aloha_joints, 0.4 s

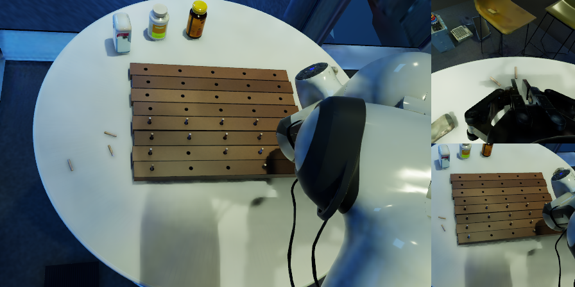R joints -13 42 -10 -107 -45 125 -43, 470 -354 32, -40 -56 -72, -82 57 2, 18. Camera 105 192 850, 48 -22 -85, -6 -98 21
[-0.232, 0.729, -0.179, -1.876, -0.793, 2.179, -0.750, 0.20]

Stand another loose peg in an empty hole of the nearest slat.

[-0.225, 0.736, -0.183, -1.868, -0.796, 2.156, -0.713, 0.20]
